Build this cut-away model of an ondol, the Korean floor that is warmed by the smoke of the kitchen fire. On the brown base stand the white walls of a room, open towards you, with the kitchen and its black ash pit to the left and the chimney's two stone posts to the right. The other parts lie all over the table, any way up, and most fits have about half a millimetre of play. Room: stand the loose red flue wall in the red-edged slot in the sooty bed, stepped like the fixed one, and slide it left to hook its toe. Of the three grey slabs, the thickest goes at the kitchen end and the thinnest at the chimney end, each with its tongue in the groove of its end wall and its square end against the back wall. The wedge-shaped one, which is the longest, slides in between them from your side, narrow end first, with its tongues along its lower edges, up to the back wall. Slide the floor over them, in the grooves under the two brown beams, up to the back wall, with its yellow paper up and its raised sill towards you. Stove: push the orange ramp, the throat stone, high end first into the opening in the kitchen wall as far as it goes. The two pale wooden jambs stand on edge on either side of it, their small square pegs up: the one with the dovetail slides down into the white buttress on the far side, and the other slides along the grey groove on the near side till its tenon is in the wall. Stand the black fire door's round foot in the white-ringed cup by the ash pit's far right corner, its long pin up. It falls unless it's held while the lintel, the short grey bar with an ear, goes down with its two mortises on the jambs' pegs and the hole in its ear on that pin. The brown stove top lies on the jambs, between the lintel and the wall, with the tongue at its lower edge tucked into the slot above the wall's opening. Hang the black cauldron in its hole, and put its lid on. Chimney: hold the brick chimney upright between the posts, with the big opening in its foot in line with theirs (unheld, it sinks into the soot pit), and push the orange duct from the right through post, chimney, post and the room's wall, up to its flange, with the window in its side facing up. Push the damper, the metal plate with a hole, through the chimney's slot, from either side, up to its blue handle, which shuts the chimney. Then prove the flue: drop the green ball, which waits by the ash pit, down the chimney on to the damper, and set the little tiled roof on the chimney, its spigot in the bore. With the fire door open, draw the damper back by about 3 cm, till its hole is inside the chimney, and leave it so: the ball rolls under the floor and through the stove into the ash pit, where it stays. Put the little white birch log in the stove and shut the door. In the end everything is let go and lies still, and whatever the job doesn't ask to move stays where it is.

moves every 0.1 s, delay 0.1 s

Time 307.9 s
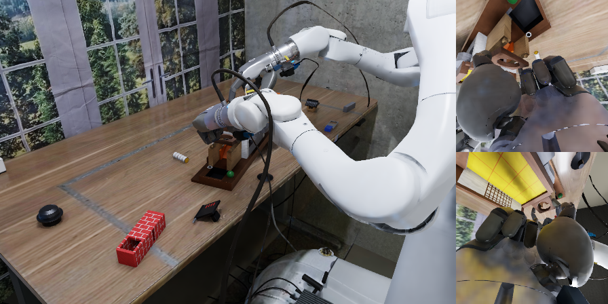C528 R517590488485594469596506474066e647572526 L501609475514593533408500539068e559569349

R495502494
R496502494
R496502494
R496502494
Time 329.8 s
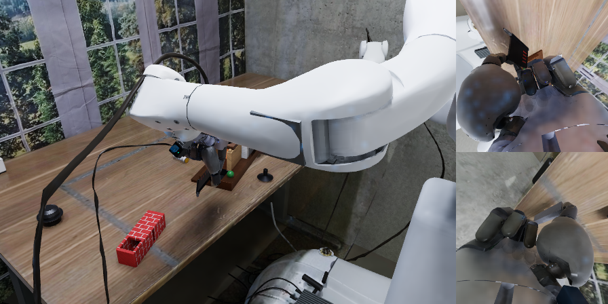C528 R633619595501600502431502427074e660586483 L495610426494600498492502600020e534535342

L494498506496486487490
L495499506496487487490
Re489501493 L495500507496487487490
Re487501492 L494500508497486487490
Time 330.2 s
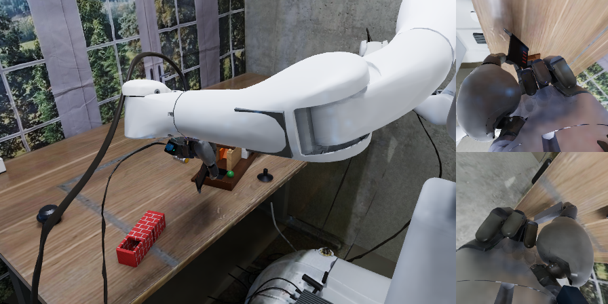C528 R633619595501600502431502427074e659587481 L493608430515599494474510596020e530535345

R496492497500493501490 L494500509497486486490
R495483495500485500490 L495500509497486486490
R495480491501481499490 L496501511497486487490
R493483487501481499490 L496501511497487487490e501513506
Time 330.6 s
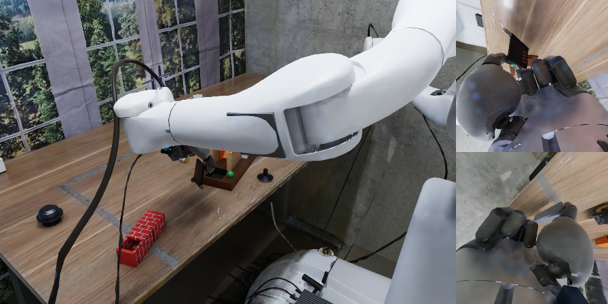C528 R629614594498600502445501416074e663586479 L490607435534594496457520588020e529536348

R489485483500481498490 L497501511497487486490e502515506
R486485481500481498490 L496499513498486486490
R482486478500480498490e525492493 L495500512497486487490
R480487477501480498490e523492495 L496501512497487487490
